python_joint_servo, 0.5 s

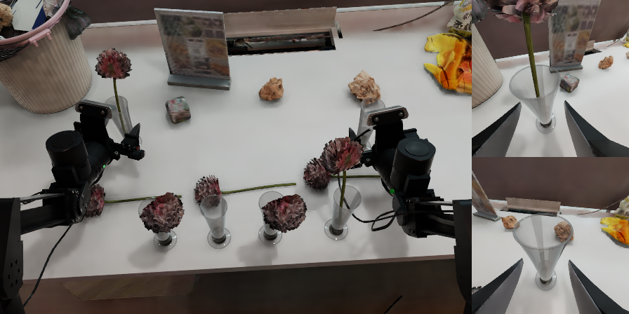R joints 2 118 58 45 -8 -3, 546 -252 73, 94 19 -30, 20 -98 1, 69. L joints 0 120 64 41 16 5, 565 259 81, 92 -27 -29, -29 -96 0, 70. Camera -7 -16 849, 53 4 -84, 1 -100 -4
right.servo_j([0.042, 2.062, 1.005, 0.789, -0.139, -0.053])
right.gripper.move(0.069)
left.servo_j([0.001, 2.093, 1.110, 0.716, 0.285, 0.096])
left.gripper.move(0.070)

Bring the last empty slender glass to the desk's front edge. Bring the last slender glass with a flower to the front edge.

right.servo_j([0.046, 2.096, 1.062, 0.768, -0.135, -0.050])
right.gripper.move(0.070)
left.servo_j([-0.005, 2.129, 1.168, 0.696, 0.284, 0.094])
